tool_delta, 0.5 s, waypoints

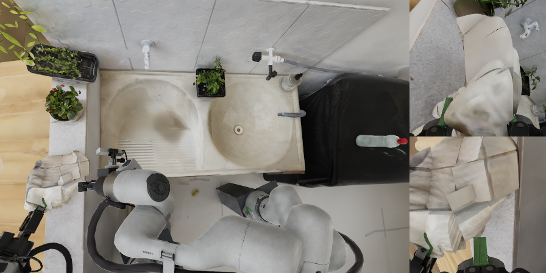R -264 808 -55, -72 70 -3, 70 72 2, 0. L -408 843 -112, 26 35 90, 57 -81 15, 49. Camera 1170, 16 98 14, 99 -16 0

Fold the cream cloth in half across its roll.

R499500500500500500501 L495514501500502501462
